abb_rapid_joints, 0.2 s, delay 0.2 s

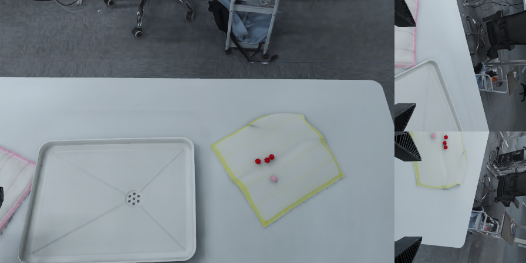R joints 13 -11 -46 -134 18 52 80, 377 -438 167, 77 30 -56, 37 -93 1, 107. L joints 21 21 42 -136 1 55 -61, 379 415 161, 77 -30 -56, -38 -92 -3, 108. Camera 152 -3 784, 47 0 -88, 0 -100 0
T_ROB_R: MoveAbsJ [12.9,-10.7,-46.3,-134.1,18.0,52.4,80.2], vmax, fine, tool0;
T_ROB_R: g_MoveTo 107.3;
T_ROB_L: MoveAbsJ [21.1,20.9,41.6,-136.3,0.8,55.4,-61.4], vmax, fine, tool0;
T_ROB_L: g_MoveTo 107.7;

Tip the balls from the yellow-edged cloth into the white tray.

T_ROB_R: MoveAbsJ [14.1,-12.8,-43.9,-133.5,13.4,53.1,74.5], vmax, fine, tool0;
T_ROB_R: g_MoveTo 93.3;
T_ROB_L: MoveAbsJ [21.8,16.7,32.8,-143.5,0.0,58.7,-52.9], vmax, fine, tool0;
T_ROB_L: g_MoveTo 93.5;
